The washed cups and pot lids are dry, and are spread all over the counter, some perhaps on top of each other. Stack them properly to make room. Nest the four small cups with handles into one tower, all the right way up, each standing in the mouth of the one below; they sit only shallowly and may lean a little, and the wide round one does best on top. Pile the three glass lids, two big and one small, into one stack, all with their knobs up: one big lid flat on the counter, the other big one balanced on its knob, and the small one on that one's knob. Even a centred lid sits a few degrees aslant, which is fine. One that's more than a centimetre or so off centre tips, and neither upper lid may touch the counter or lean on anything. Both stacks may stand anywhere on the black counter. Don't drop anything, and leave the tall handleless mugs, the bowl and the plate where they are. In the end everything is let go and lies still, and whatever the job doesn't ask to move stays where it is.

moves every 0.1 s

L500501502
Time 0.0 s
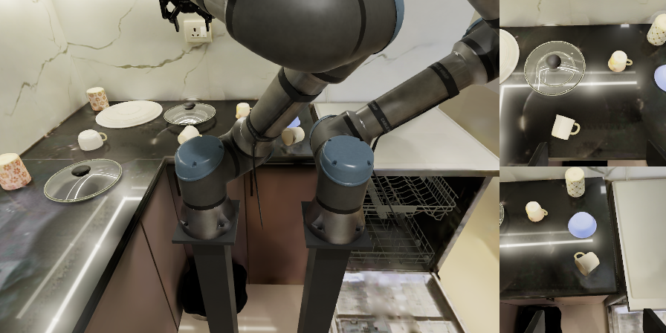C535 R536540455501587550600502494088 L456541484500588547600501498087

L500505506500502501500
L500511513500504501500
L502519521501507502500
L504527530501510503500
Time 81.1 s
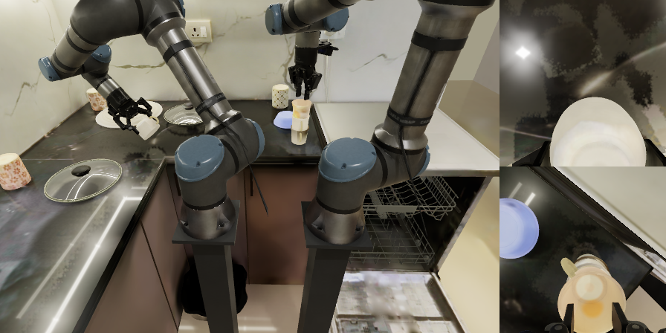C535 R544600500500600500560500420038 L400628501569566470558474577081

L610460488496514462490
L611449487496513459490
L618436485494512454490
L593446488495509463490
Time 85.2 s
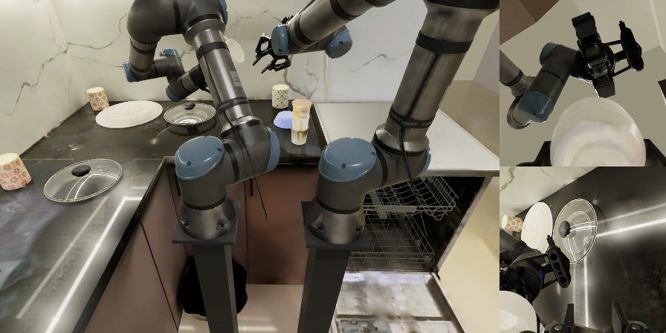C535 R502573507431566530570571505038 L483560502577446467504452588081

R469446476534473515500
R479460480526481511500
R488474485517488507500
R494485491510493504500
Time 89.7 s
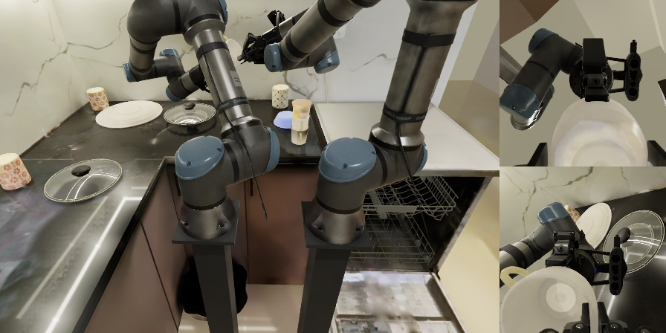C535 R488567506417548529556573538011 L482560501577446467504452588087

hold
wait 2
R504496498
R509493496
R513489494
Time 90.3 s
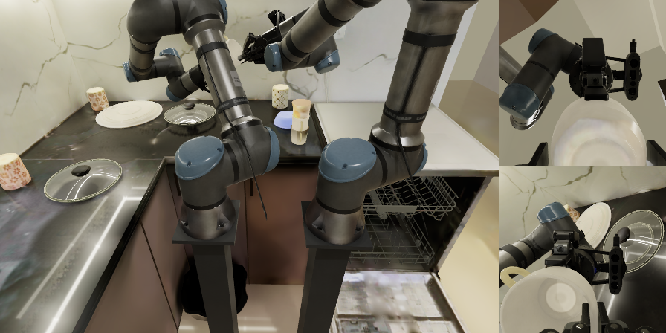C535 R488567505417549529556573538010 L482560501577446467504452588087

R517487493
R515489494
R515489493
R516488493
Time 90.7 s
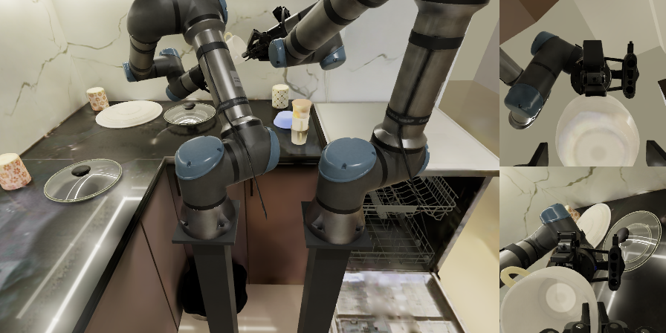C535 R492564504417549529556573538010 L482560502577446467504452588087

R517487492
R518486492
R515489493
R511492495
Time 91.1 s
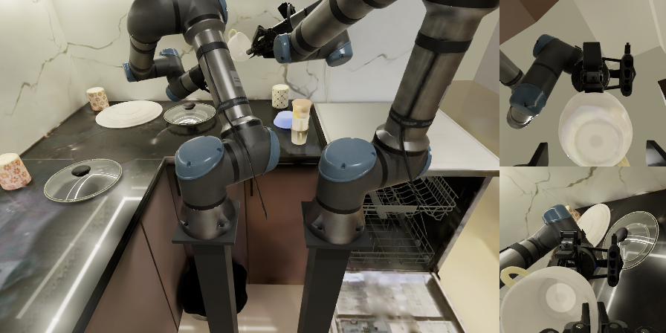C535 R496562502417549529556573538010 L482560502577446467504452588087

R507494497
R504496499
R502498499
R501498500
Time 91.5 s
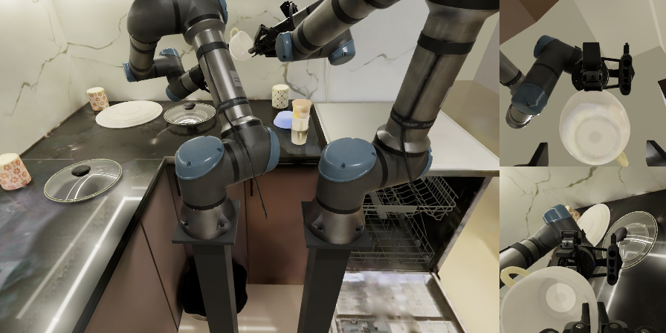C535 R497561502417549529556573538010 L482560502577446467504452588087

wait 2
R501501502499501499490
R506506506497503497490
R513516512493506493490
R524527518489510488490
R535537521485514483490
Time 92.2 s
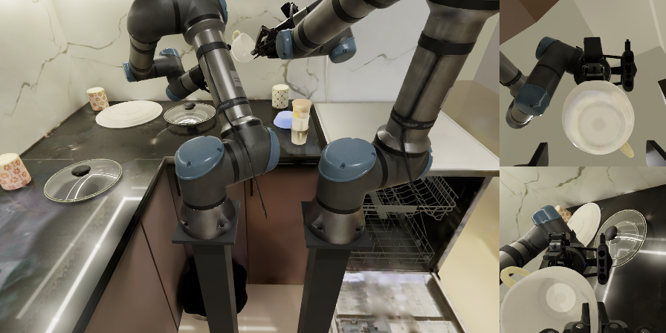C535 R500564504421554530562572532010 L482560502577446467504452588087

R547546521481517478490
R559552518478518473490
R570556511476519470490
R579555501474519467490
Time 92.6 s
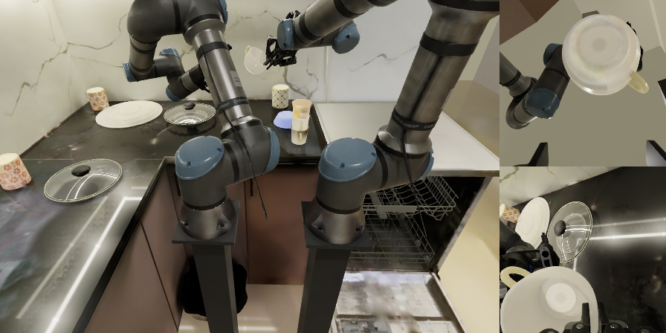C535 R513576509439574529579561510010 L482560502577446467504452588087

R586552491474518465490
R589545481474516465490
R589537473475513466490
R585528469477511468490
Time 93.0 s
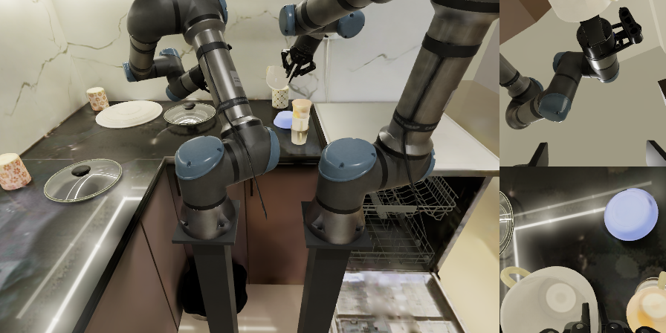C535 R531586507463591520591539490010 L482560502577446467504452588087

R577519467480508472490
R564512470484506476490
R548506476488504482490
R531503484492502488490
